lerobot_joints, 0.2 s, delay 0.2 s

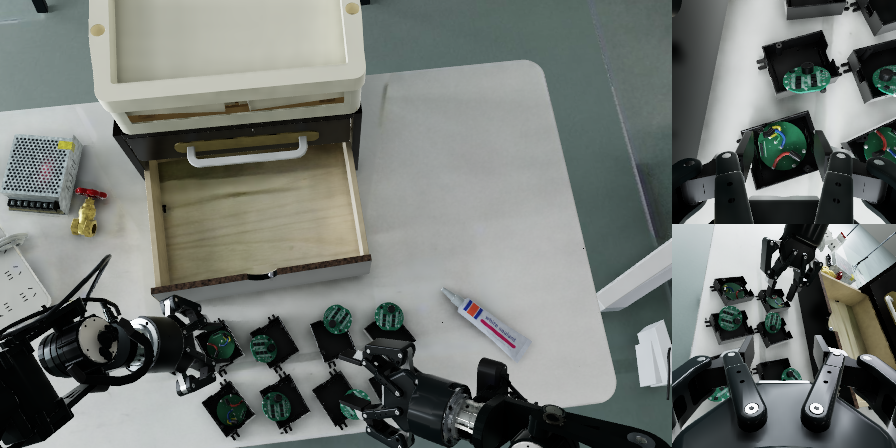R joints 22 -44 23 113 3 -9 -6, 281 -53 151, 40 74 -53, 84 -7 54, 61. L joints -62 25 13 -66 -54 7 28, 361 134 35, 8 -49 -87, -99 -16 0, 52. Camera 193 -29 1048, 32 -3 -95, -10 -100 0
{"right_j1.pos": 21.8, "right_j2.pos": -43.5, "right_j3.pos": 23.1, "right_j4.pos": 113.4, "right_j5.pos": 3.1, "right_j6.pos": -9.1, "right_j7.pos": -6.2, "right_grip.pos": 70, "left_j1.pos": -62.0, "left_j2.pos": 24.5, "left_j3.pos": 13.4, "left_j4.pos": -65.8, "left_j5.pos": -54.5, "left_j6.pos": 6.8, "left_j7.pos": 27.8, "left_grip.pos": 60}

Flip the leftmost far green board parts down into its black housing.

{"right_j1.pos": 21.8, "right_j2.pos": -43.5, "right_j3.pos": 23.1, "right_j4.pos": 113.4, "right_j5.pos": 3.1, "right_j6.pos": -9.1, "right_j7.pos": -6.2, "right_grip.pos": 71, "left_j1.pos": -64.9, "left_j2.pos": 27.7, "left_j3.pos": 14.3, "left_j4.pos": -73.4, "left_j5.pos": -57.3, "left_j6.pos": 11.3, "left_j7.pos": 24.3, "left_grip.pos": 60}
